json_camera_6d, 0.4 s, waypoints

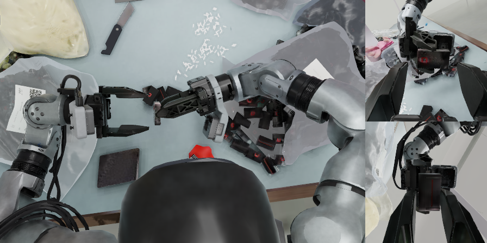R -39 -20 562, -94 34 -7, 16 25 -95, 22. L -70 -15 560, 100 3 -1, -3 97 25, 52. Camera 698, 0 -16 -99
{"right": {"position": [-0.039, -0.020, 0.562], "rotation": [0.302, 0.908, 0.292, 0.162, 0.253, -0.954], "gripper": 0.022}, "left": {"position": [-0.070, -0.015, 0.560], "rotation": [-0.020, 0.247, -0.969, -0.027, 0.968, 0.248], "gripper": 0.052}}

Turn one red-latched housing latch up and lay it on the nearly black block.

{"right": {"position": [-0.039, -0.019, 0.562], "rotation": [0.303, 0.907, 0.291, 0.161, 0.253, -0.954], "gripper": 0.009}, "left": {"position": [-0.062, -0.014, 0.563], "rotation": [-0.026, 0.236, -0.971, -0.021, 0.971, 0.237], "gripper": 0.052}}
